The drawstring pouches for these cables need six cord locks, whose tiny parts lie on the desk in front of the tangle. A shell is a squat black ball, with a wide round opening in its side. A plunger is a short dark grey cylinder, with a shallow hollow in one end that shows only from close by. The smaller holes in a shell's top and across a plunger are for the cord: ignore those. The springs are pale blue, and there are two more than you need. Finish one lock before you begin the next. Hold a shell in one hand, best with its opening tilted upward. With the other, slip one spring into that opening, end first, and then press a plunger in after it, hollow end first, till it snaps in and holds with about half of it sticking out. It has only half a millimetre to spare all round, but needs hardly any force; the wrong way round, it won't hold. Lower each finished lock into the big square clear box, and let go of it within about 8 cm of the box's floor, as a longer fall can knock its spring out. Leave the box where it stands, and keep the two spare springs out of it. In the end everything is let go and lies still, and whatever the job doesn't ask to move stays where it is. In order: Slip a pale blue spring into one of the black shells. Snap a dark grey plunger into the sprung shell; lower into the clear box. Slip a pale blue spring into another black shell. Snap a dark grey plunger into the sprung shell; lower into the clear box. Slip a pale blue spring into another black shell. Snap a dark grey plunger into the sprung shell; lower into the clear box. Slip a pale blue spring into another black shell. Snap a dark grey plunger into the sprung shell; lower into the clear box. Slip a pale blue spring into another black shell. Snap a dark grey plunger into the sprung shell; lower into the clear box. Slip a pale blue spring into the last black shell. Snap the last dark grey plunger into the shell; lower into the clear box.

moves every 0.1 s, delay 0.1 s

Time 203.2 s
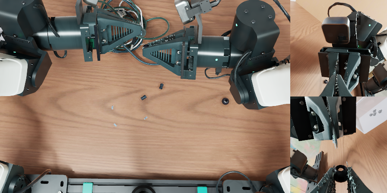C571 R494626314400505509510565575014 L490614319600504504506439421002

R495486498507495502500 L503494494502503499500
R495485497507495502500 L501495495
R496485498507495502500 L500495496
R496485498507495502500 L500496496
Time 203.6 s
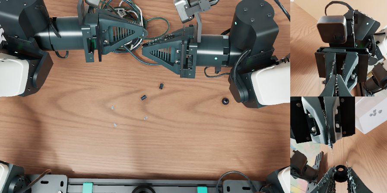C571 R494626314400505508509565575014 L491614318600504503505440420002

R497487498506496502500 L500496496
R498491497504497502500 L500497497
R499496498 L500498498
R499498499
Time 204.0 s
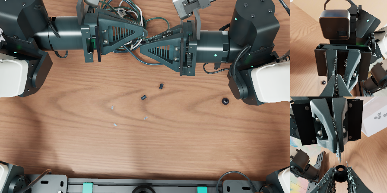C571 R493623314400503505506561579014 L491613318600503502504440420002

hold
hold
hold
hold
